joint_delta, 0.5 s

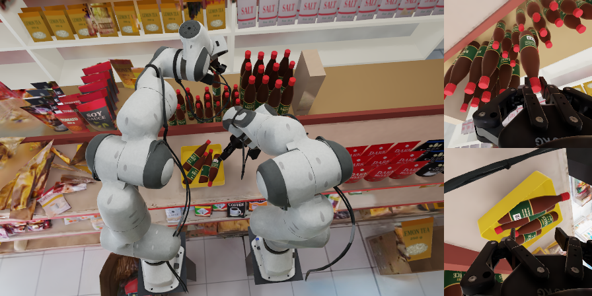R joints -16 -4 28 -151 54 134 -83, 380 -53 136, -10 55 -83, -78 48 42, 68. L joints -15 12 -9 -98 -3 134 13, 667 -49 380, 35 -23 -91, 54 84 0, 19. Camera -161 -16 1234, 47 -3 -88, -8 -100 -1

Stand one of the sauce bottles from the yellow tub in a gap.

R514505525496437548622499 L500537500554501481512481
